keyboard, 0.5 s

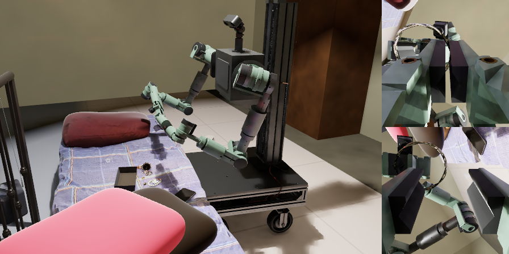R -160 576 1719, 23 33 -92, 33 86 39, 36. L -169 550 1652, -35 1 94, -47 -86 -17, 3. Base. Camera 858, 0 34 94, 100 0 0

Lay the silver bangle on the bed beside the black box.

R> a2 f10 s12 k5 q4 l4 x17 L> x3
